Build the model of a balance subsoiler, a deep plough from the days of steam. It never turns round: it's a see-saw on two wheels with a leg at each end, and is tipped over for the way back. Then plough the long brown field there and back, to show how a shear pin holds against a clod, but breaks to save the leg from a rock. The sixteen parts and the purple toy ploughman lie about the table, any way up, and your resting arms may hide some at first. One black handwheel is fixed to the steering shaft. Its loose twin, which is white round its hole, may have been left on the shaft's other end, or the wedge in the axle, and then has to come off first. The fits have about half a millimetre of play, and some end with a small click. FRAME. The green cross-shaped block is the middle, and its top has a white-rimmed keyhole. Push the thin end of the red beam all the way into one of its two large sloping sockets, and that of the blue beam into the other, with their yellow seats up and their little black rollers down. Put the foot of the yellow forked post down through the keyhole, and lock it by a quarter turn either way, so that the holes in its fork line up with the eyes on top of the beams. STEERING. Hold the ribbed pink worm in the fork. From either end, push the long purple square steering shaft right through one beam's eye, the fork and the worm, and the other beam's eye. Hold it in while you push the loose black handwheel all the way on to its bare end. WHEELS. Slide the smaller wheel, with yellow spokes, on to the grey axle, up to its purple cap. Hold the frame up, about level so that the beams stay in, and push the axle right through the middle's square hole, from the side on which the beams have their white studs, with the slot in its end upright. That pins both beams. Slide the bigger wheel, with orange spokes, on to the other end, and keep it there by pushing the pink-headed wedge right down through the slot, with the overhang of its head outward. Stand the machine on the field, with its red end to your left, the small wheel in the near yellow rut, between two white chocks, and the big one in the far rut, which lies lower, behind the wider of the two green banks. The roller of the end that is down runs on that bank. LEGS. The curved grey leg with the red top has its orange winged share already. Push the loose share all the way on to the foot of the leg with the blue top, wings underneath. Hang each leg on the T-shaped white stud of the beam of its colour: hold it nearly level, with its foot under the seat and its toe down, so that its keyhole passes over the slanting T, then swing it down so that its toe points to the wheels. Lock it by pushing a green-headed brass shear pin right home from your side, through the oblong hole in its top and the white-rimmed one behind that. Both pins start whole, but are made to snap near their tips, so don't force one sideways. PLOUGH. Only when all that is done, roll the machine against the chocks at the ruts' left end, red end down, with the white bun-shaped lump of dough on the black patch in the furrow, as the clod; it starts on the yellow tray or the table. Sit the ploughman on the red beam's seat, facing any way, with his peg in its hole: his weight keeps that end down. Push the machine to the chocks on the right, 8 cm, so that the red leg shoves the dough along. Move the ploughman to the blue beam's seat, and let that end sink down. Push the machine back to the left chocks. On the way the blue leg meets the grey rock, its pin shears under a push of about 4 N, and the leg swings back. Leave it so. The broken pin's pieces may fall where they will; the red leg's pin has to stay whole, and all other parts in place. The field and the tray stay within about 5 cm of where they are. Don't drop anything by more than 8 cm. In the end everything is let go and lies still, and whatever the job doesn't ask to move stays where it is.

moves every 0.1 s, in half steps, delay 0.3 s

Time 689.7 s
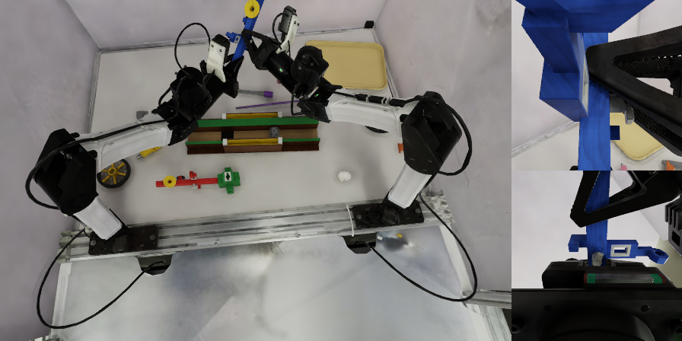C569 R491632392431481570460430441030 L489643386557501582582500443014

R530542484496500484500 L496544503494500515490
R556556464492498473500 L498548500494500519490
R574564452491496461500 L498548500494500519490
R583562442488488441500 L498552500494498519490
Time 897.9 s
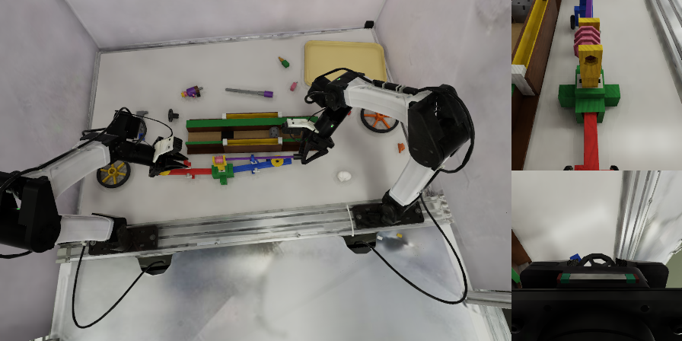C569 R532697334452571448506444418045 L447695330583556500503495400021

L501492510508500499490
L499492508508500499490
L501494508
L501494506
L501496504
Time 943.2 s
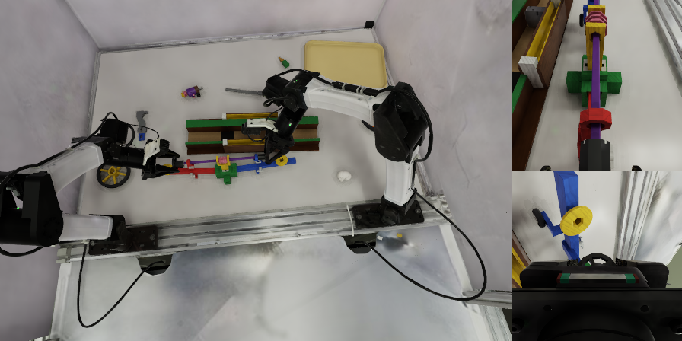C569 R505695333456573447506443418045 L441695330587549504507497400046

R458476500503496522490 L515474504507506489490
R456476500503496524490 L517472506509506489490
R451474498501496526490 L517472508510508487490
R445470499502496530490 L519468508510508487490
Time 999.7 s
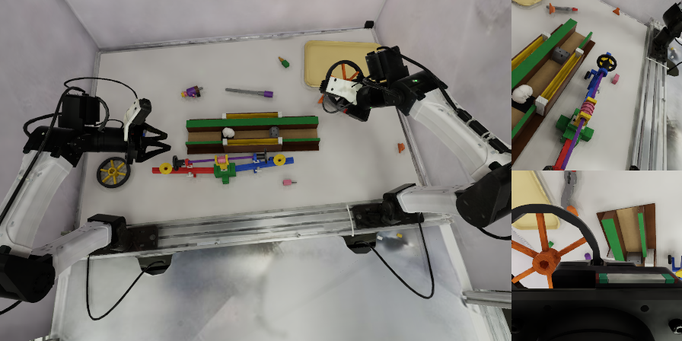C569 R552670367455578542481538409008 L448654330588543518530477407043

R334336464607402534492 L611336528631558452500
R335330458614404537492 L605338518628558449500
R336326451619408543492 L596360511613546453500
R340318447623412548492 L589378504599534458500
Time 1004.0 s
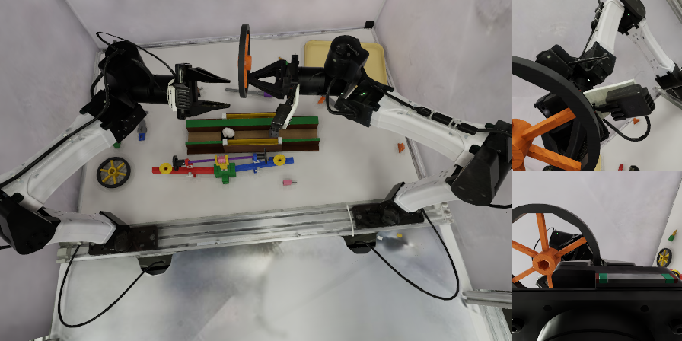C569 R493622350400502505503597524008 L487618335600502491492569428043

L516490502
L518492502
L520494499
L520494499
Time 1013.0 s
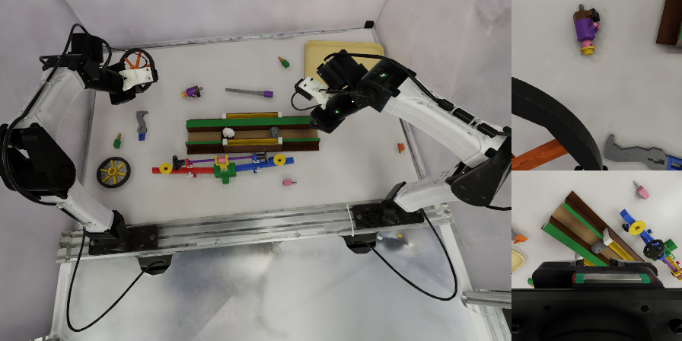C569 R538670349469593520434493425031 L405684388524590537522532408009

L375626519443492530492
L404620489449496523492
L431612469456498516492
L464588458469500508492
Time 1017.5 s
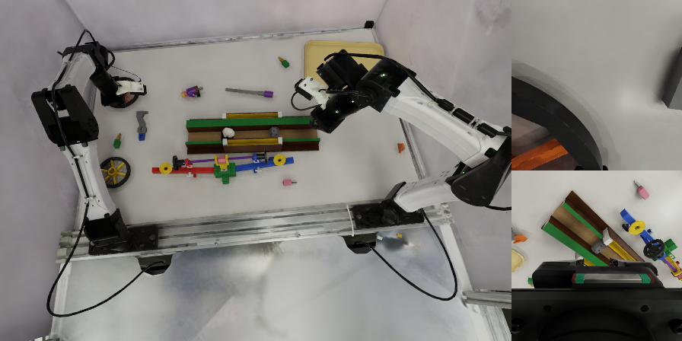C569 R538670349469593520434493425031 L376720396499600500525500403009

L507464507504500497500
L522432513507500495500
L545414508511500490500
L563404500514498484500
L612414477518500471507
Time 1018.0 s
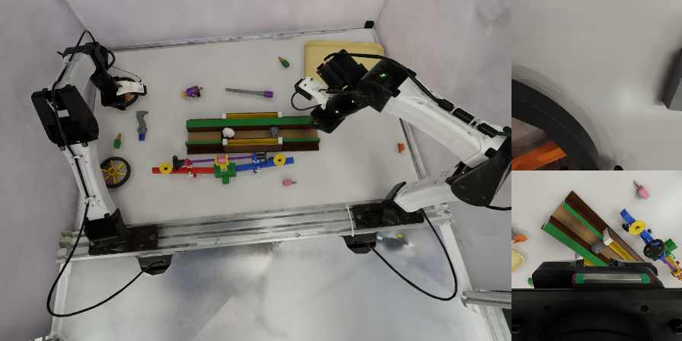C569 R538670349469593520434493425031 L376719396499600500525500403026

L651410464525500460507
L677414464532500449510
L687418483539500444505
L691430507540500438508
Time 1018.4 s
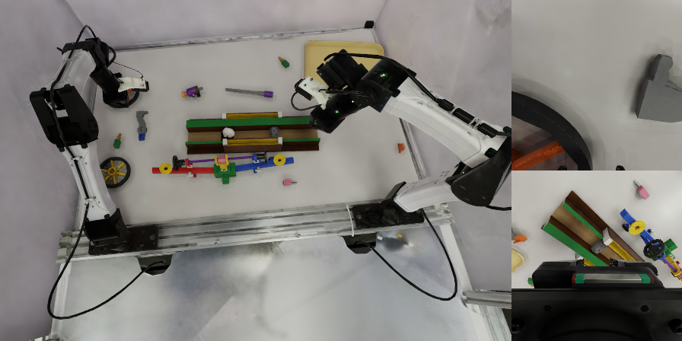C569 R538670349469593520434493425031 L384714394506600501524499403030

L692440515536502435505
L695446538533506429505
L697446556531508427500
L693448573526512426500
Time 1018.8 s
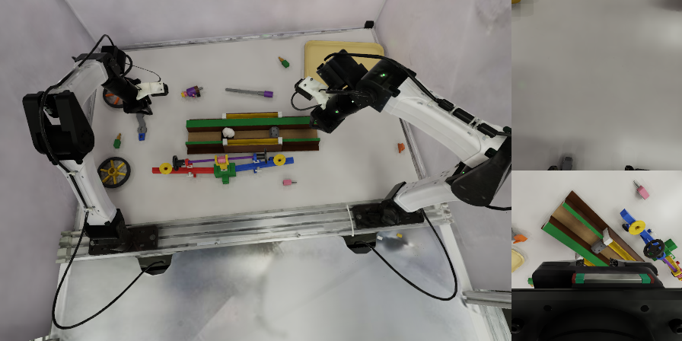C569 R538670349469593520434493425031 L410709386529595509523503403039

L690460577518516425500
L682480581507520428500
L677484583499522432500
L668476582499524436500
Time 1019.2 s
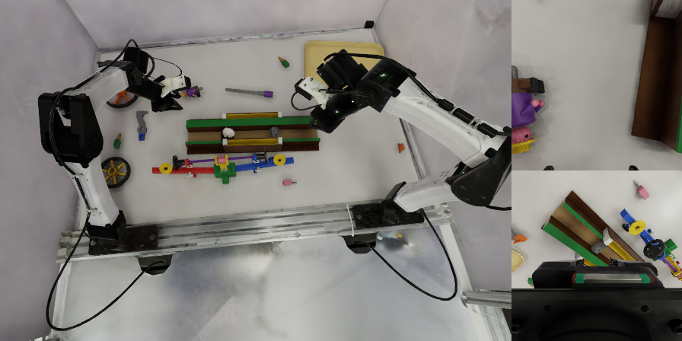C569 R538670349469593520434493425031 L437706391555582517519507402042

L664470579498526438500
L631484561501522449500
L601504543501518460500
L570506513497512474500
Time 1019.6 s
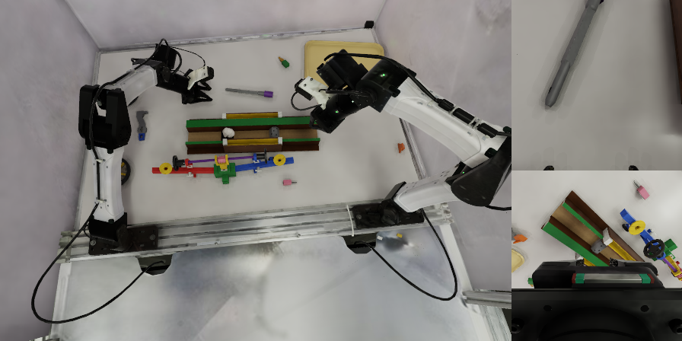C569 R538670349469593520434493425031 L461711404577563510511502401042

L558494508500506482500
L543472504502504486500
L535456505506504487500
L527458504506504487500
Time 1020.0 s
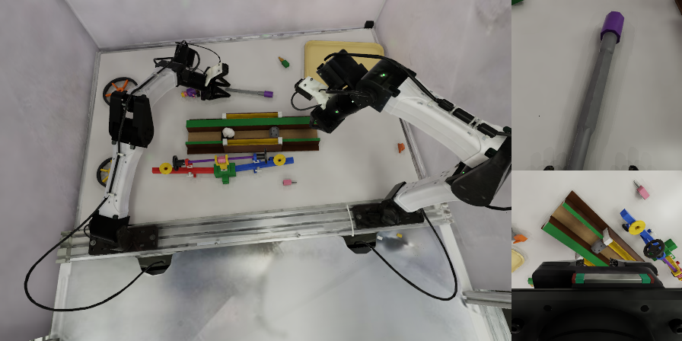C569 R538670349469593520434493425031 L474718411585552504505499400042

L521458507507504489500
L519460506507504489500
L519462504505504489500
L516466502505504491500
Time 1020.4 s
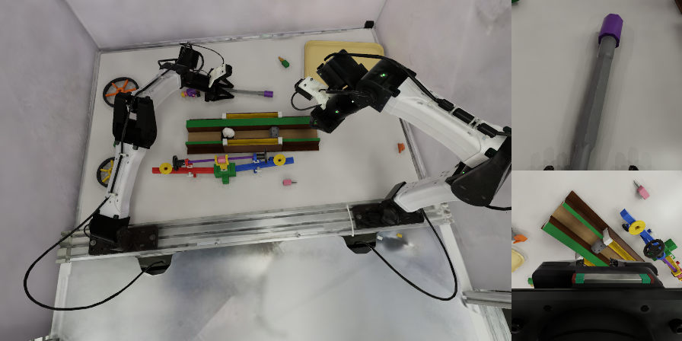C569 R538670349469593520434493425031 L477719410586551503505499400042

L514474502503504494500
L510482501503502496500
L504488501
L497504496
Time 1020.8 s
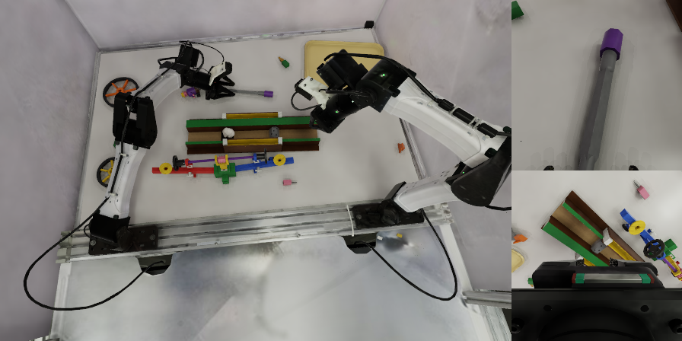C569 R538670349469593520434493425031 L479715411588547503504500400042

L496508497
L496508497
L496506497
L496502499
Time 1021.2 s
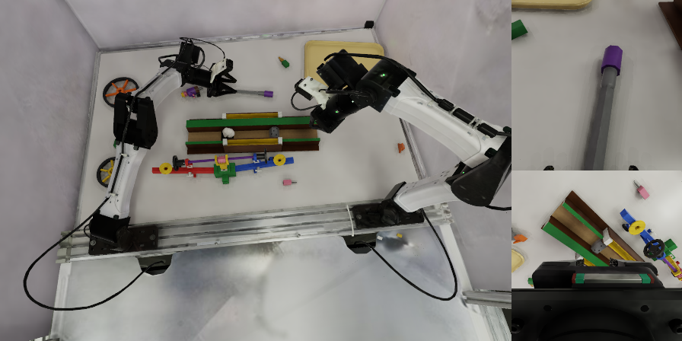C569 R538670349469593520434493425031 L480713412589546503503502400042

L496498501
L499492504
L499490504
L499490504
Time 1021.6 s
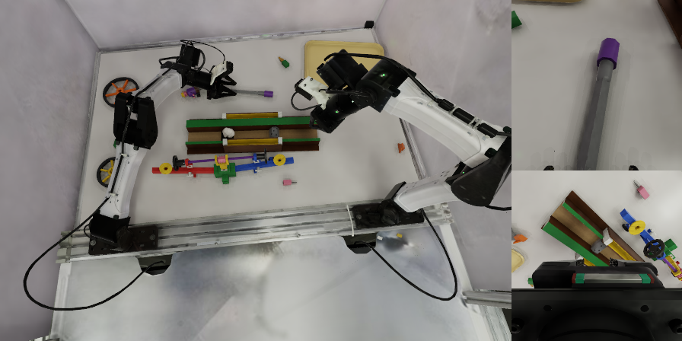C569 R538670349469593520434493425031 L480715411589546502503500400042

L499490504
L499490504
L499490504
L499490504
L499490504
L499492504
L494494503513504506500
L492496503524506511500
L492498501530508512492
L492500499530510512492
L492506501528510512494
L496512503528512510500
L496518501528512510493
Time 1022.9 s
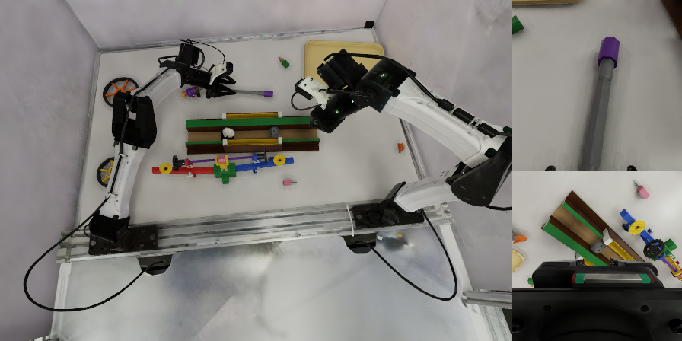C569 R538670349469593520434493425031 L479713411587549505500509400035

L498516498526512511493
L497516496526512511500
L497512496528512510500
L504508497529512508500
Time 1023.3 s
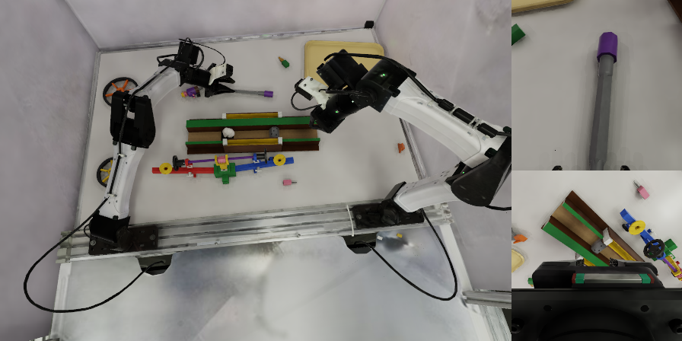C569 R538670349469593520434493425031 L478713412586551507496520402031

L510506501529514504500
L512504502523512503500
L512506500516508502500
L510508499510506503500
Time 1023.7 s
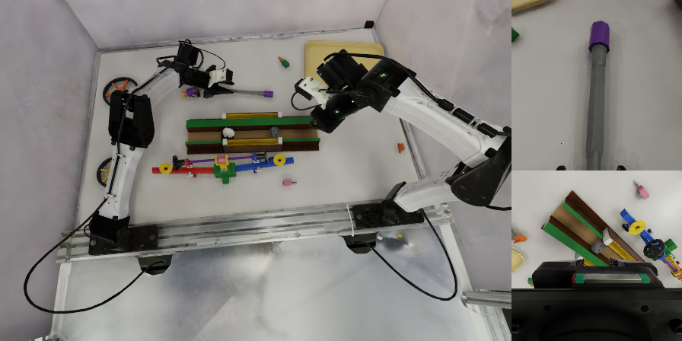C569 R538670349469593520434493425031 L477714411584553508490530405029

L508508501508504503500
L506510497504502503500
L506510497
L506510497
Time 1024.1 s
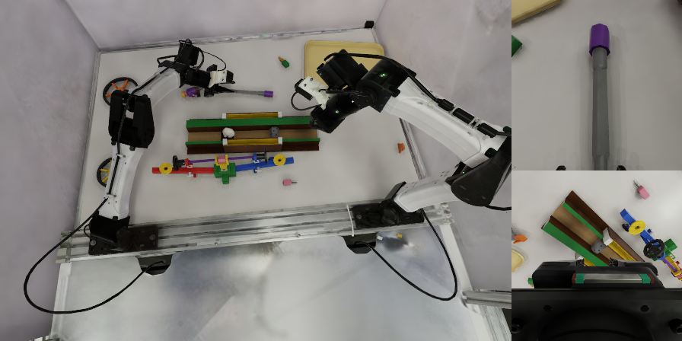C569 R538670349469593520434493425031 L478714412585552509487537408029

L504508497
L502508498
L498506498
L498506498
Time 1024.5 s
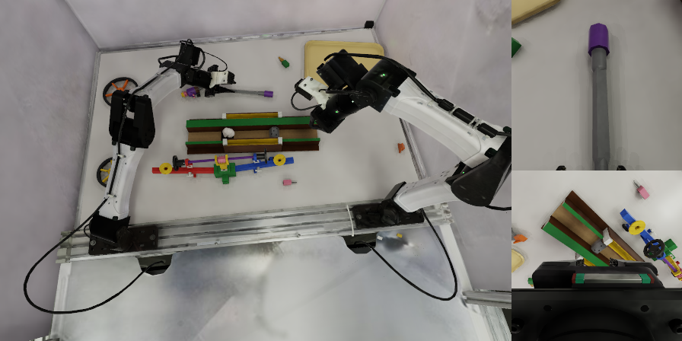C569 R538670349469593520434493425031 L479714412584553509486538409029

L498506498
hold
hold
hold
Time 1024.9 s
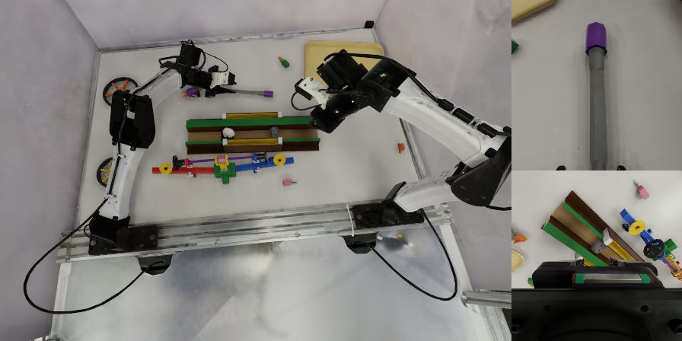C569 R538670349468593520434493425031 L479715411584554509486538409029

L497506506500500498494
L494512513499500496494
L494512513
L496518513
L499528510
L499536508494500497495
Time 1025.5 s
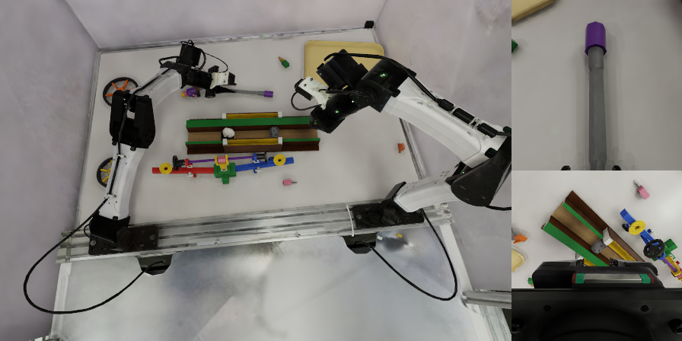C569 R538670349468593520434493425031 L479714412584553510486539409023

L499540506494500497495
L496542503492500499500
L496538503492500499500
L500534498494502499481
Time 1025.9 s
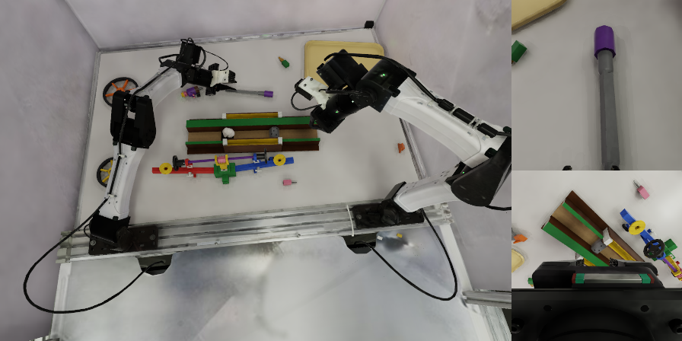C569 R538670349468593520434493425031 L479714413584553511486541410021

L503530492494502501481
L501532490494502501491
L499532492494502501500
L495532495494500501500
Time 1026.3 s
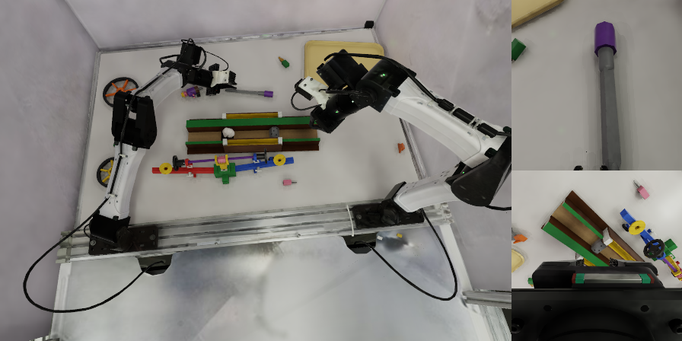C569 R538670349468593520434493425031 L479714414584553511486541410005

L497530494494500501500
L495530495494500501500
L495528495494500501500
L497526496
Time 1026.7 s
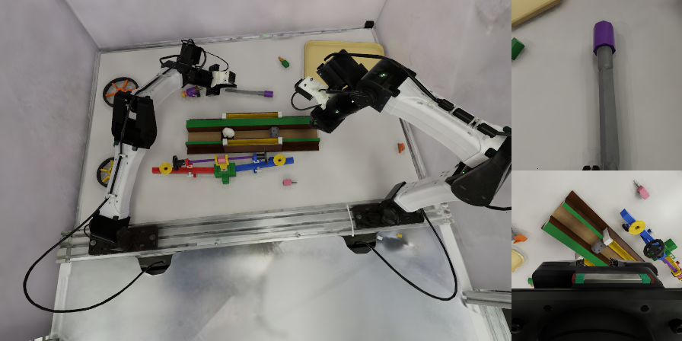C569 R538670349468593520434493425031 L479715413584553511486541410000

L497526496
L497524496
L497520496
L497514496
L499514494
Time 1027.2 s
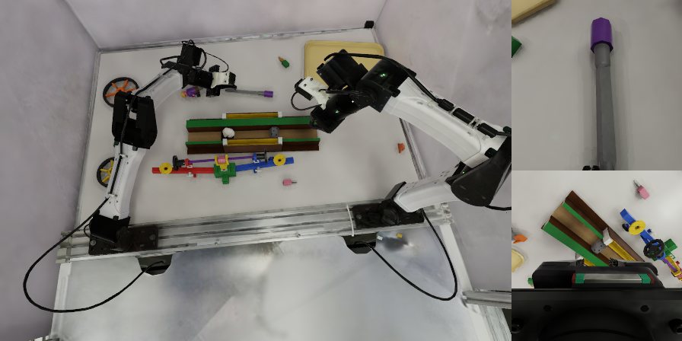C569 R538670349468593520434493425031 L479716413584553510486540410000

L499514494
L499514494
L497514494494500501500
L497514494494500503500
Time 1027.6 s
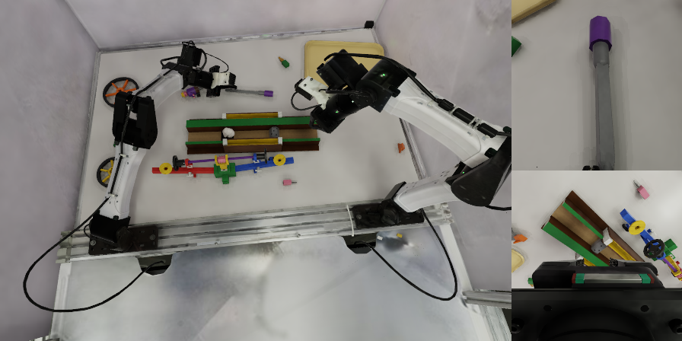C569 R538670349468593520434493425031 L479716413585552510486541410000

L497512494494500503500
L495514495495498505500
L495512495495498505500
L496512497497498504500
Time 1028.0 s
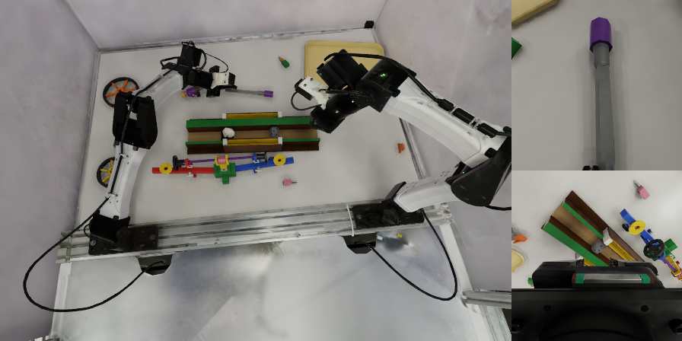C569 R538670349468593520434493425031 L479716413585551510486541410000

L496510497
L497500494494498503526
L499490492494498499526
L510488487492498501522
L520492485492496503500
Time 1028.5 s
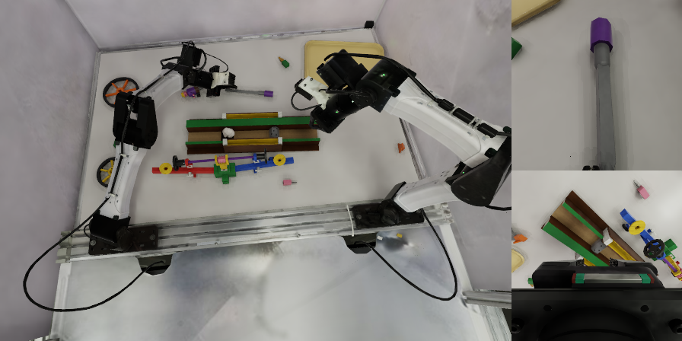C569 R538670349468593520434493425031 L480716414585551510486541410002

L526476495
L532476496
L536476495
L538478497506498501500
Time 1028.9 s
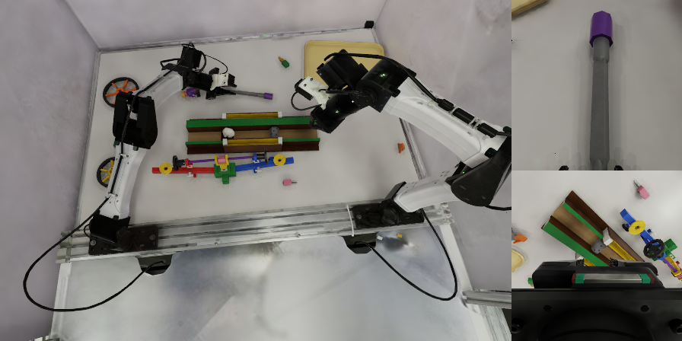C569 R538670349468593520434493425031 L479718412585552507486536408026

L540478499508498501500
L533478502508498501500
L530478500508500503500
L528476496510500503500
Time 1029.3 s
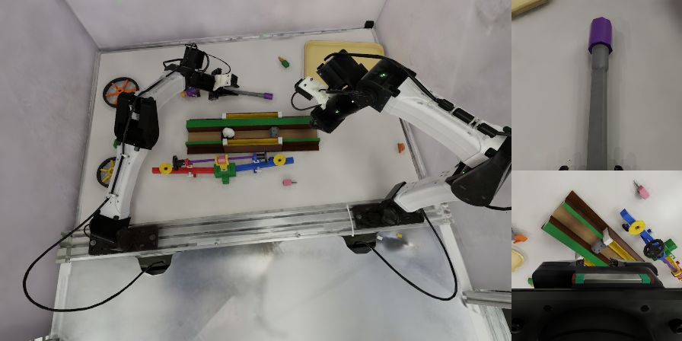C569 R538670349468593520434493425031 L482718411585552507487534407026

L524474499510500503500
L522474499510500503500
L520474499508500501500
L518476498508500501500
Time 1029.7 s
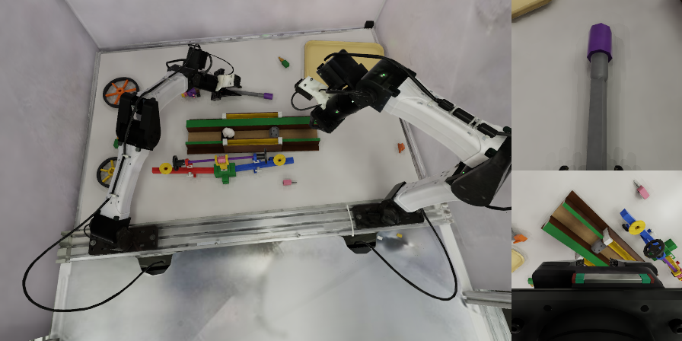C569 R538670349468593520434493425031 L484718411585553507486535407026

L518476500508500501500
L518474500508500501500
L518474500508500501500
L518474500508500501500
L516476500508500501500
L510476501506500501500
L504476503506500499500
